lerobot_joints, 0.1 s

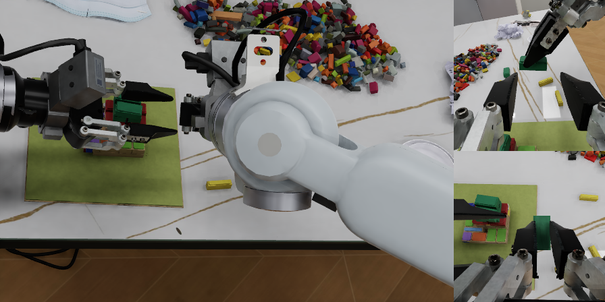R joints 55 26 -84 117 138 -22 58, 567 -255 118, 68 -3 -74, -5 -100 -1, 14. L joints -13 -69 54 -71 -61 -5 38, 559 -211 116, 3 -98 -18, -99 0 -17, 43. Camera -15 -13 854, 55 -28 -78, -16 -96 23
{"right_j1.pos": 54.9, "right_j2.pos": 26.4, "right_j3.pos": -84.4, "right_j4.pos": 117.2, "right_j5.pos": 137.8, "right_j6.pos": -21.8, "right_j7.pos": 58.0, "right_grip.pos": 15, "left_j1.pos": -12.6, "left_j2.pos": -69.2, "left_j3.pos": 54.1, "left_j4.pos": -71.4, "left_j5.pos": -61.2, "left_j6.pos": -4.9, "left_j7.pos": 37.9, "left_grip.pos": 44}

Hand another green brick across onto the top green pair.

{"right_j1.pos": 54.8, "right_j2.pos": 26.5, "right_j3.pos": -84.4, "right_j4.pos": 117.2, "right_j5.pos": 137.3, "right_j6.pos": -22.7, "right_j7.pos": 56.8, "right_grip.pos": 0, "left_j1.pos": -12.9, "left_j2.pos": -71.2, "left_j3.pos": 54.3, "left_j4.pos": -67.0, "left_j5.pos": -61.3, "left_j6.pos": -6.8, "left_j7.pos": 42.0, "left_grip.pos": 46}
